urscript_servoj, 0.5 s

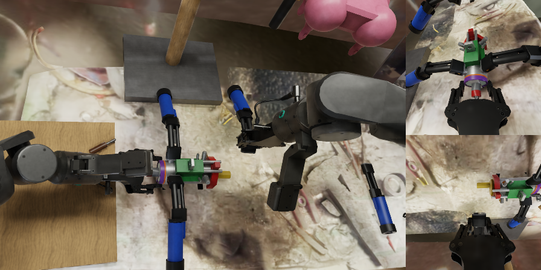R joints 121 29 -122 -107 -1 -14 62, 414 -104 152, 25 -1 -97, 4 100 0, 31. L joints -74 56 111 -92 -43 -21 -30, 396 74 37, 12 -87 -48, -96 1 -27, 51. Camera 154 193 707, 43 -30 -85, -11 -95 28
servoj([2.1065, 0.5126, -2.1372, -1.8714, -0.0095, -0.2361, 1.0829]) # right
rq_move(146) # right
servoj([-1.2851, 0.9693, 1.9434, -1.5970, -0.7581, -0.3637, -0.5232]) # left
rq_move(74) # left

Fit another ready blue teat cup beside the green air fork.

servoj([1.9579, 0.2436, -2.1313, -1.7167, -0.1224, -0.0459, 1.0138]) # right
rq_move(255) # right
rq_move(220) # left
